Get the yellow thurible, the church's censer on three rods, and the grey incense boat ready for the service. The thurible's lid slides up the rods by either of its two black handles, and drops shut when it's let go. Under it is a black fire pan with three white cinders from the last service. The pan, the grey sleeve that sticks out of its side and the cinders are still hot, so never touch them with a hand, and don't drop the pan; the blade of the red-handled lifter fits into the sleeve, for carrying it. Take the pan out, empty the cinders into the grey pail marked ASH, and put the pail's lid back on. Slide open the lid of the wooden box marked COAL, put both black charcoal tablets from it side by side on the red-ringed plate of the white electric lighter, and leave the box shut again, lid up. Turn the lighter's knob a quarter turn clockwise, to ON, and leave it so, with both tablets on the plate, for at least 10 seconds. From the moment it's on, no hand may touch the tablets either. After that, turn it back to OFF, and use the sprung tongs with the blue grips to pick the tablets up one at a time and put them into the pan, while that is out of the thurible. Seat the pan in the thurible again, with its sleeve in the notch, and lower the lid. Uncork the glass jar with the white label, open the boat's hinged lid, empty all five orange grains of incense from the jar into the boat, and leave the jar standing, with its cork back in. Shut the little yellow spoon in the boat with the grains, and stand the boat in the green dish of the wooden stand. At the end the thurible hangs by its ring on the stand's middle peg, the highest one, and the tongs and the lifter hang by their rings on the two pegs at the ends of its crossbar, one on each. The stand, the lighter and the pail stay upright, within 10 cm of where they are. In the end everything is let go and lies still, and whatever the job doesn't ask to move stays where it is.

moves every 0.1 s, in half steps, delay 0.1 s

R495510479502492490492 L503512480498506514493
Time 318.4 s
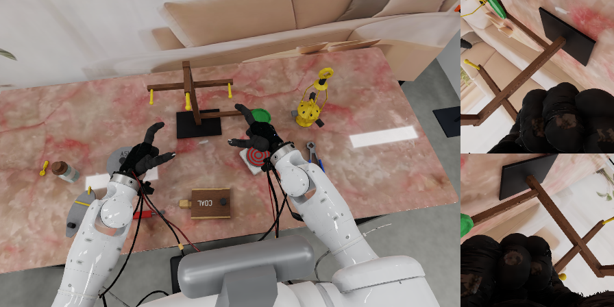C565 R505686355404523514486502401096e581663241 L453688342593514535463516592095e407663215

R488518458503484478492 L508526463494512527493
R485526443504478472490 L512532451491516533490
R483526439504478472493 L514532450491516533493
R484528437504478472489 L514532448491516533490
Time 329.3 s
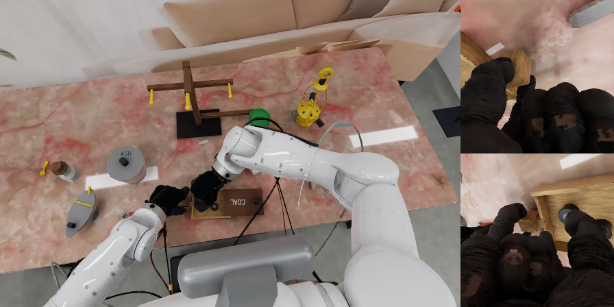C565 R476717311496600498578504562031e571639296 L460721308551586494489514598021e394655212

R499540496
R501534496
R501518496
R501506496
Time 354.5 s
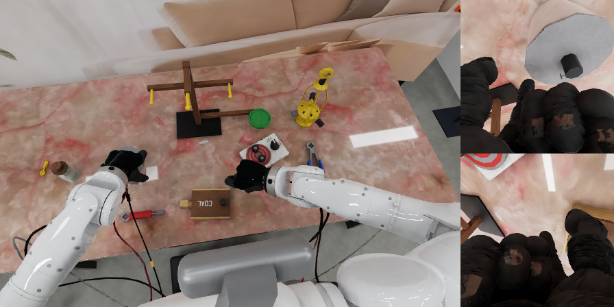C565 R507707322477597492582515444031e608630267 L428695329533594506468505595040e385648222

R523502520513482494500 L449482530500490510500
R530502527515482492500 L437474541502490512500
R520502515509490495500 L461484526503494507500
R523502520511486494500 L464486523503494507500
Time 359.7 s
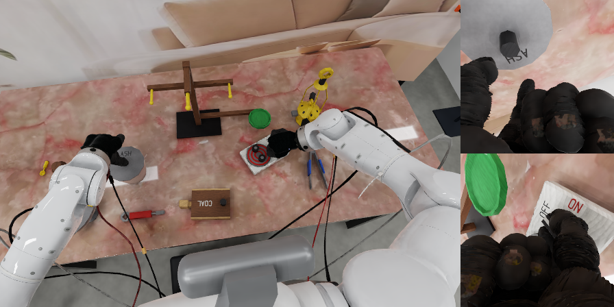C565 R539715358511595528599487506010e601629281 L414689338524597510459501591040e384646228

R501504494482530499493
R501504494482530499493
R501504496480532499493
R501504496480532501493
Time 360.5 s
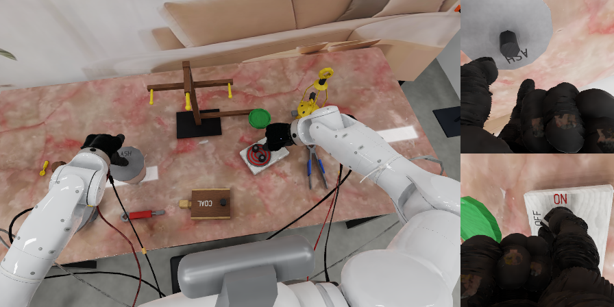C565 R539715358512599495592487463009e599633280 L414689338524597510459501591040e384646228

R501504496483532507493
R501504496482532509493
R501504496482532509493
R501504496482530509493
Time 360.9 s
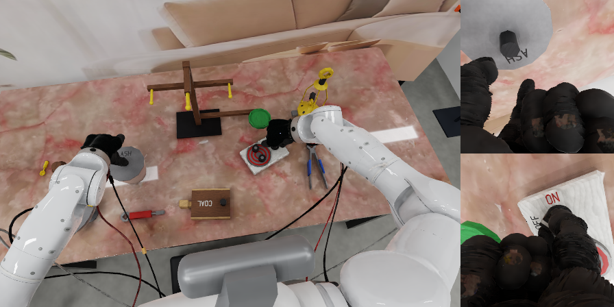C565 R539715358504598482583487445009e599635279 L414689338524597510459501591040e384646228

R501504496484532512493
R501504496486532512494
R501504494486532512494
R501504494486532512494
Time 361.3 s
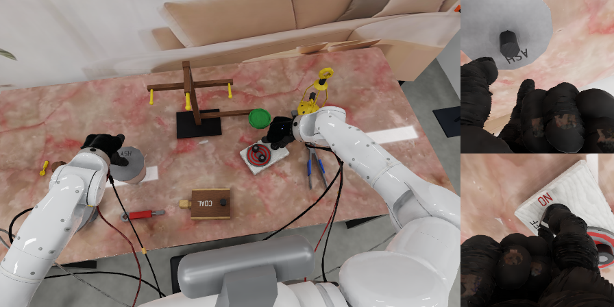C565 R538715358489596473569487428009e599637277 L414689338524597510459501591040e384646228

R501504494488530514494
R501504496489530517494
R501506494489532517494
R501506494490532515494
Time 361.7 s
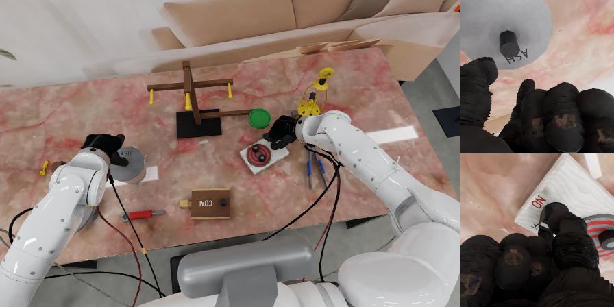C565 R538714359471591470552488415008e600638273 L414689338524597510459501591040e384646228

R501506494492532515494
R501506494491530517494
R501506492495516509494
R503506492
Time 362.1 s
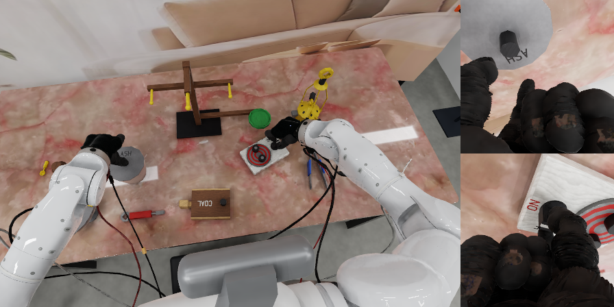C565 R538714359456586473535489407007e601639270 L414689338524597510459501591040e384646228

R503506492498500500525
R501506492496500499525
R501504492498500500516
hold
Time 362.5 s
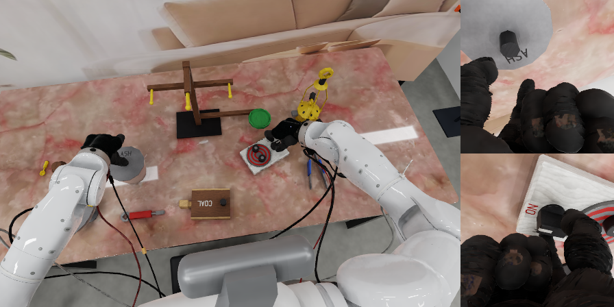C565 R538715358456586472535488407027e601639270 L414689338524597510459501591040e384646228

R500478498
R502458500
R502446502
R504446503
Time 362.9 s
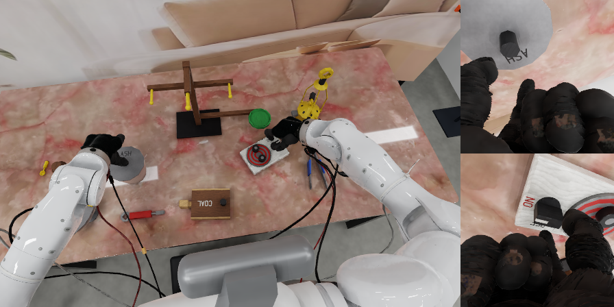C565 R538708357456585472535488407027e603637269 L414689338524597510459501591040e384646228

R502466502
R501486504
hold
hold
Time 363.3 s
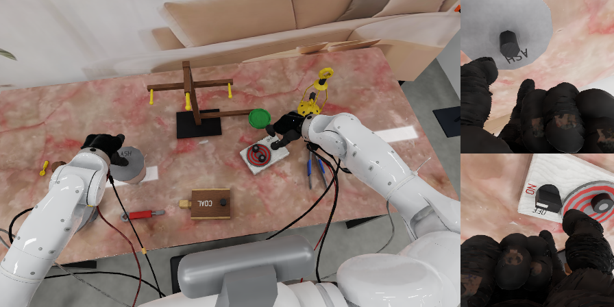C565 R538705358456586472535488407027e604635269 L414689338524597510459501591040e384647228

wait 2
L502518500
L502536498
L503546494
L503544494500500500500
L503538496
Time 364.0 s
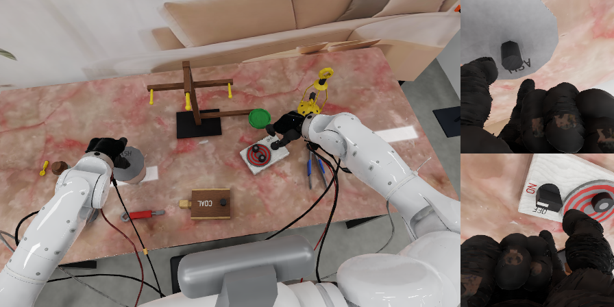C565 R538705358456586472535488407027e604635269 L414697338523597511460500592040e385648227

L503534496
L502520498500500500460
L502508498500500500460
L500502500500500500485
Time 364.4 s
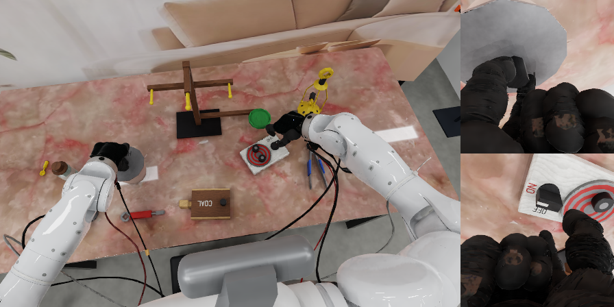C565 R538705358456586472535488407027e604635269 L414700338523597511460500592018e386649226

L500502498500500500485
L500502498500500500485
L500490498
L500476498
L500466502
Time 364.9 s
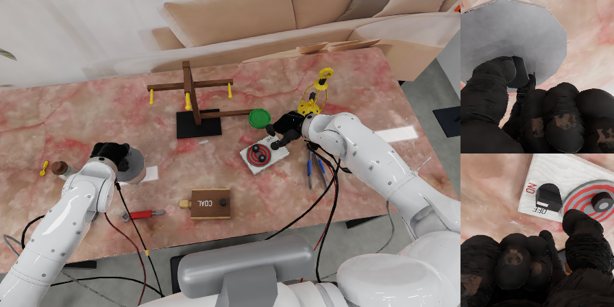C565 R538705358456586472535488407027e604635269 L414699337523597510460501592018e386649226

L499464506
L499476506
L499486504
L500494502
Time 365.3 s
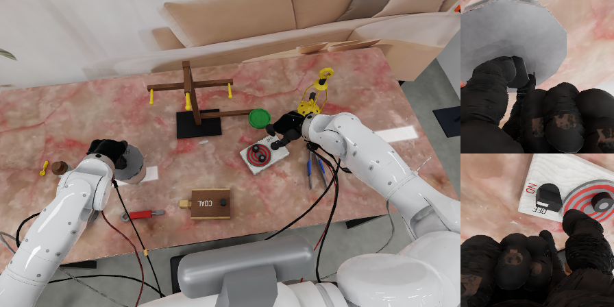C565 R538705358456586472535488407027e604635269 L414695338523597510460500592018e385648226

L500494502
L500494502
L500494502
L500494502
L500496502
L500496502
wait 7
R518490478499504506500 L490500525
R535480459500510512500 L480500548
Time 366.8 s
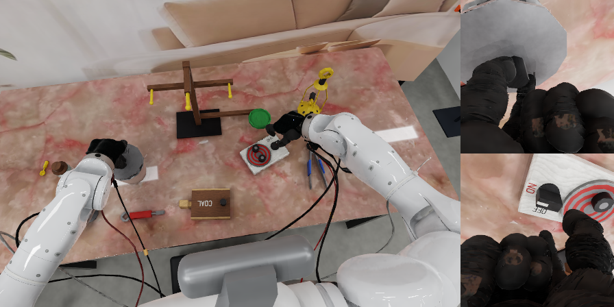C565 R540702356452584474534490406027e607632266 L412694341523597511460500592018e386648229

R552478466501514516500 L467502558
R552476476501514518500 L461502559
R551478486501514516500 L460500550
R546478501501514516505 L453500541
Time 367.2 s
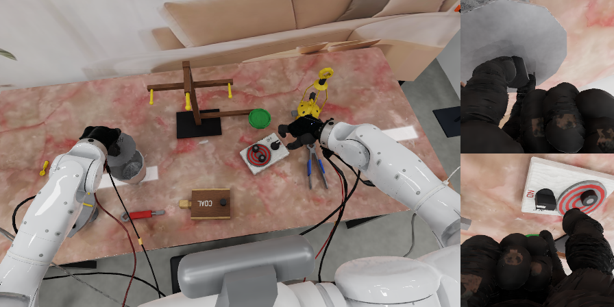C565 R548696352439577480526496404027e613625260 L406694350523597511460500592018e387648235

R545478513499516518505 L444502538
R543476521501516518500 L438502533
R543476523501514518500 L435504528
R545474523501516518500 L432510524
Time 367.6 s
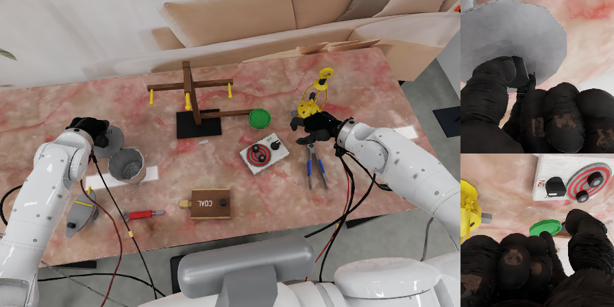C565 R556689357425566489515500401031e615620258 L393695358523597511460500592018e386647240

R543474523501516516500 L434512518
R543476523501514518500 L450532498
R545472525503516521500 L462552482
R543476525503516519500 L470560473
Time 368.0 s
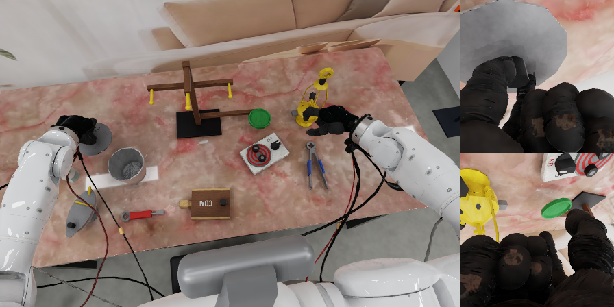C565 R564683362416554499504503400031e616619257 L383701358524596512460499592018e386646240

R543476523501516518500 L481564469
R546470527501518522500 L491566464
R539476522501514518500 L497560465
R538476528503514519500 L498552475
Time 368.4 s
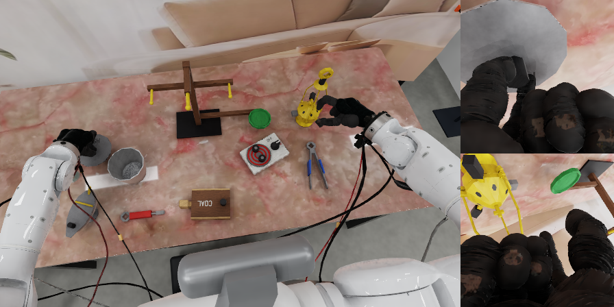C565 R572677367409540509492504400031e616620257 L381712352523597511460499592018e387648237

R541470537503516523500 L498548486
R535474534501514516500 L502542490
R530476543502514514500 L503532492
R526476555503514519500 L503526496
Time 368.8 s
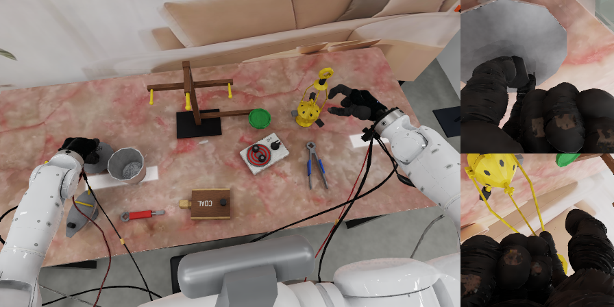C565 R578672374406530517483503402031e614623259 L381718351523597511460499591018e388649236

R527470561505514519500 L503526496
R520474564504512515500 L504516499
R513480561502508512500 L504508499
R506486539501506508500 L504504501
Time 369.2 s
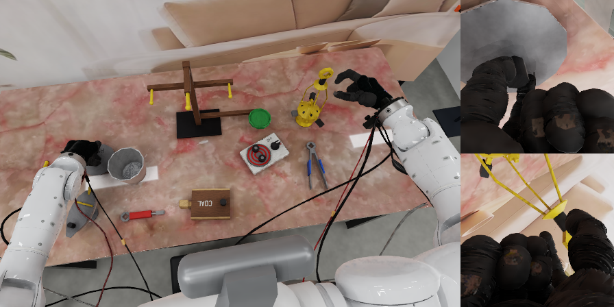C565 R583667386405518525475503403031e610630264 L381720351523597511459499591018e389650237

R501494516 L502504498498500500525
Re494510501 L502502498498500500525
R500506500e494510499 L504502499500500500517
R500504500 L504504499
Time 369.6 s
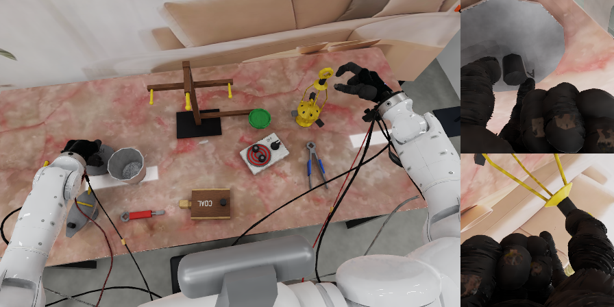C565 R583666388405517526474503404031e608632266 L381720351523597511459499591038e388650237

R500506500 L503490496
R500504500 L503476496
R500504498 L500472498
L500484498
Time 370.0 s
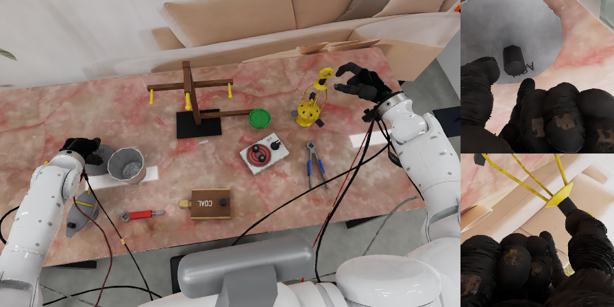C565 R583666388405517526474502404031e608632266 L381716351523597511459499591038e388649236

L501490496
L501490496
L501490496
L501490496
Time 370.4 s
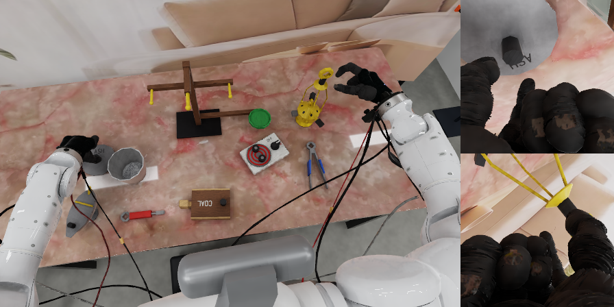C565 R583667387405518526474502404031e608632265 L381712351523597511459499591038e386648235

L501490496
L501490496
L501496496
hold
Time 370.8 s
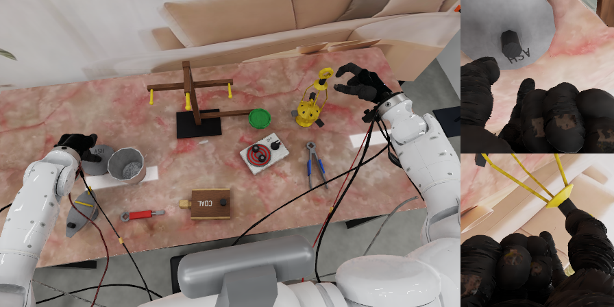C565 R583667387405518526474502404031e608632265 L381710351523597511459499591038e386647235

L501504496
L501504496
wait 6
R483504505502498500500
R466508511
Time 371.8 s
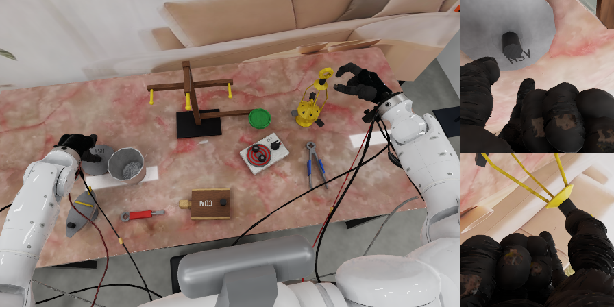C565 R582667388405518526474503404031e607633266 L381711351523597511459500591038e386647235

R455508513
R456506511
R460504510
R467504507
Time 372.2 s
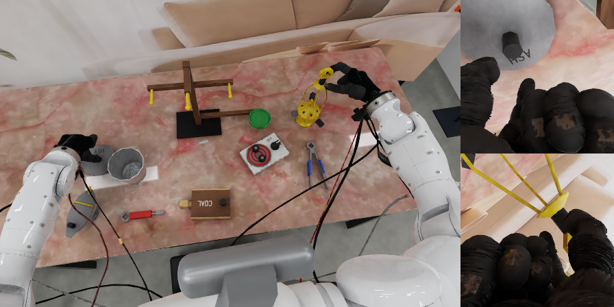C565 R575669390405518526474503403031e605635267 L381711351523597511459500591038e386647235

R479502505502498502467
R490502500502498500467
R498502500500500500487
R498502500500500500487
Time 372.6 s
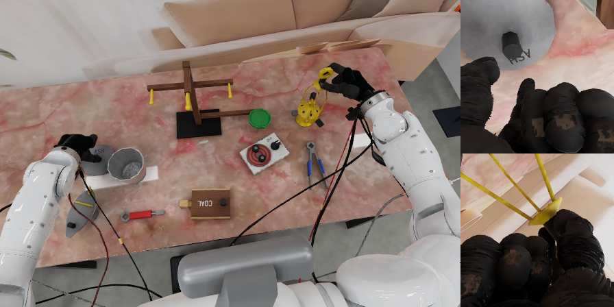C565 R572669391405517526474504403015e605635268 L381711351523597511459500591038e386647235

R498502500500500500487
R498484500
R498464500
R498444500
R500432502
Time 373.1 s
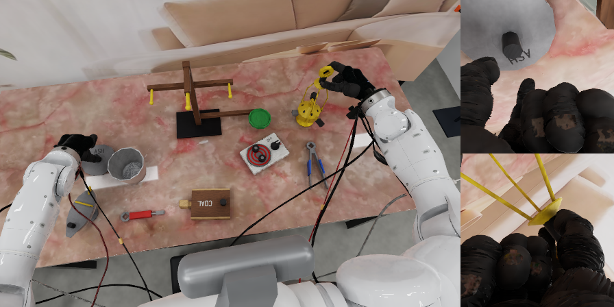C565 R572664391405518526474503403016e607633267 L381711351523597511459500591038e386647235

R500438500
R500446500
R500468502
R500484502
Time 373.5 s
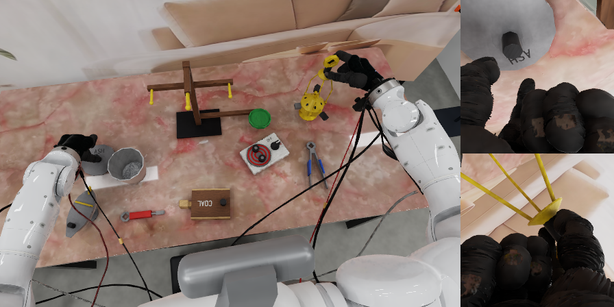C565 R572655390405518526474503403015e609630265 L381711351523597511459500591038e386647235

R498492502
R500492502
R500492502
R500492502
R500492502
R500492502
R500492502
R500494500
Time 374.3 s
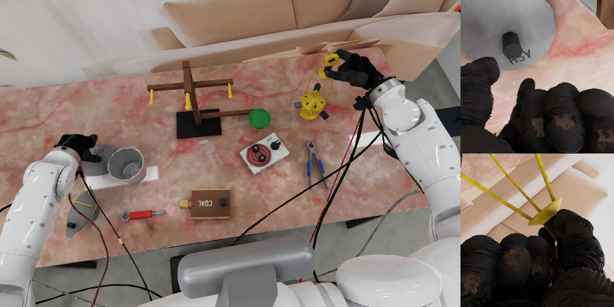C565 R572655391405518526475503403015e609629265 L381711351523597511459500591038e386647235

R500496500
hold
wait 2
R483488481500498500490 L514484486501504496500
R465480462500496500490 L529468470501506494500
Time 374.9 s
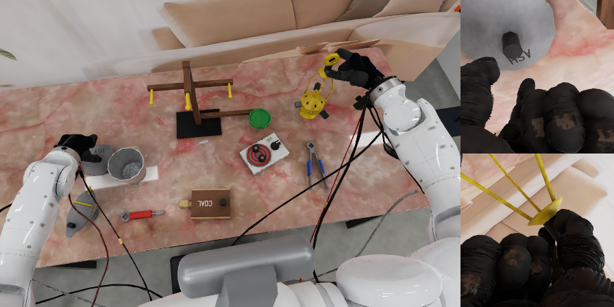C565 R571653390405517526474504403015e610628264 L382710349525596510460500592038e385646233

R453480452498492500490 L534456463501508496500
R449486450498492500490 L539454459501508496500
R447484449500492498490 L539454459503508494500
R443490449498494498490 L543462456503508494500
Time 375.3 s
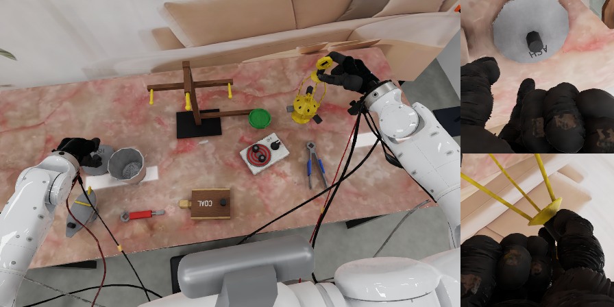C565 R561648380404516522479504402015e615621259 L390701341529595509465501594038e381642225

R443494451498494498490 L544468452503508494500
R439496450498492500490 L548472451503508494500
R462498470 L527482470503506496500
R462502472 L531490468501506496500
